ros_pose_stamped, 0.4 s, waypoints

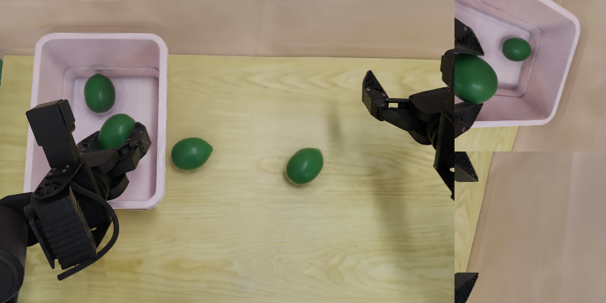R 477 -228 190, 79 12 -60, 16 -99 1, 108. L 398 208 140, 63 -12 -77, 11 -97 24, 63. Camera 178 50 971, 22 -1 -98, -4 -100 0
right_pose: {position: {x: 0.4769, y: -0.2285, z: 0.1898}, orientation: {x: -0.893, y: -0.075, z: -0.443, w: 0.030}}
right_gripper: {position: 0.1080}
left_pose: {position: {x: 0.3975, y: 0.2079, z: 0.1395}, orientation: {x: 0.935, y: 0.090, z: 0.328, w: 0.095}}
left_gripper: {position: 0.0633}

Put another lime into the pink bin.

left_pose: {position: {x: 0.4326, y: 0.2192, z: 0.0851}, orientation: {x: 0.950, y: 0.121, z: 0.279, w: 0.077}}
left_gripper: {position: 0.0369}
